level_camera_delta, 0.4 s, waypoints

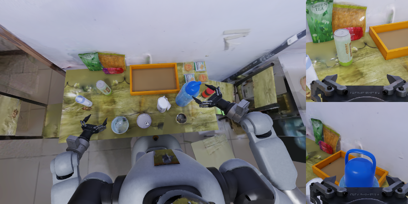R 256 657 241, -60 44 67, 75 -1 67, 102. L -326 766 114, 14 59 80, 98 2 -19, 102. Camera 957, 0 97 26, 100 -1 0

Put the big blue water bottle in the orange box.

R473523527499499499500
